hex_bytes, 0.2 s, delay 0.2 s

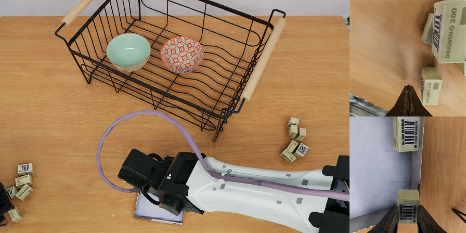R 10 677 223, 4 90 43, 13 -43 89, 19. L -370 695 137, 1 100 -2, 79 1 61, 0. Camera 721, 0 87 49, 100 0 0

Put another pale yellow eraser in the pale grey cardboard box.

7F07E78298037ED7F6DD980283B7F47FF8097F4FFF
